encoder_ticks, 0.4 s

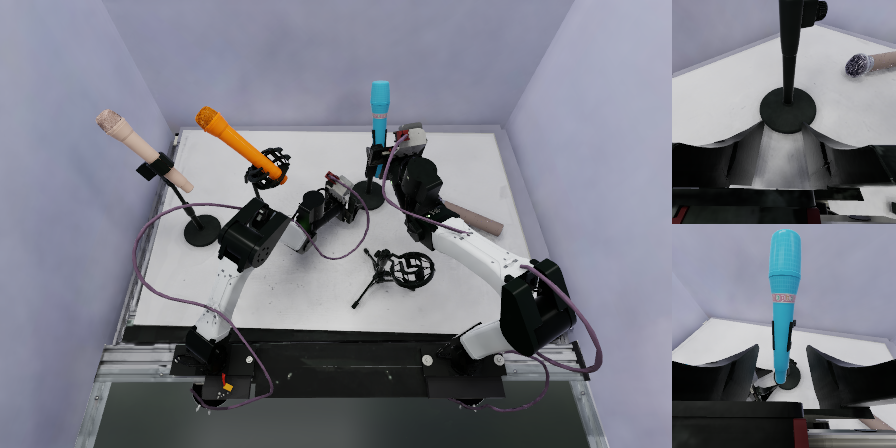R joints 30 84 57 29 16 2, 437 -109 306, 97 23 3, 23 -97 -5, 74. L joints -34 135 67 63 12 0, 472 -46 40, 70 -70 -12, -71 -71 2, 56. Camera -156 9 966, 50 0 -87, 0 -100 0
2385,3009,2694,2380,2235,2074,74,1664,3589,2805,2762,2180,2050,56

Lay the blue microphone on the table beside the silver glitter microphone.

2385,3006,2707,2406,2235,2084,74,1663,3579,2817,2796,2189,2040,56
